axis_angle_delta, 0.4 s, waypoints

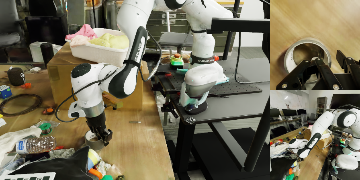R 544 363 36, -14 -7 -99, -64 77 4, 36. Camera 496 1032 659, -11 -86 -50, -99 13 0

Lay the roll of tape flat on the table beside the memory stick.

position: 0.5 0.1 -0.4; rotation: -0.04 -0.97 0.23 2.3; gripper: 0.0
